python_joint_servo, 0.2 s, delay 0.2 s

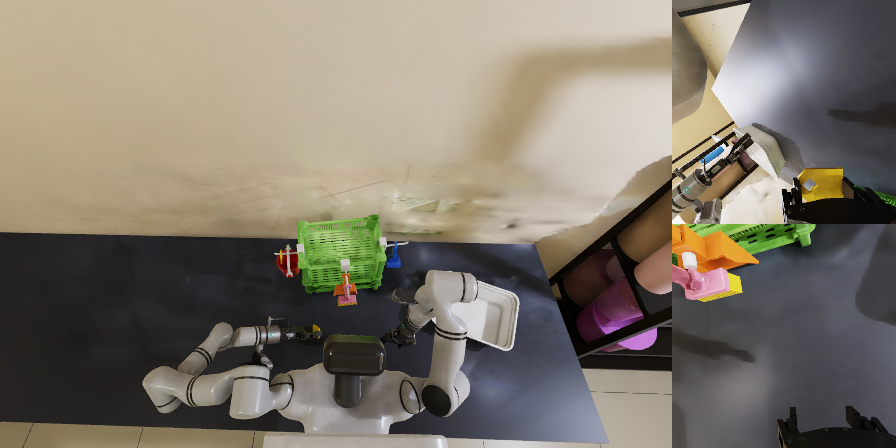R joints 117 62 128 -117 36 -24 140, 199 -159 155, -13 26 -96, 0 -96 -26, 63. L joints 3 -66 124 103 44 45 49, 230 115 174, 23 -86 -46, 49 51 -70, 52. Camera -126 14 1422, 54 2 -84, 3 -100 -1
right.servo_j([2.048, 1.077, 2.229, -2.047, 0.630, -0.420, 2.441])
right.gripper.move(0.063)
left.servo_j([0.047, -1.152, 2.164, 1.790, 0.766, 0.779, 0.849])
left.gripper.move(0.052)

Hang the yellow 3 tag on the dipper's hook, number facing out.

right.servo_j([2.070, 1.074, 2.205, -2.046, 0.607, -0.410, 2.365])
right.gripper.move(0.064)
left.gripper.move(0.011)
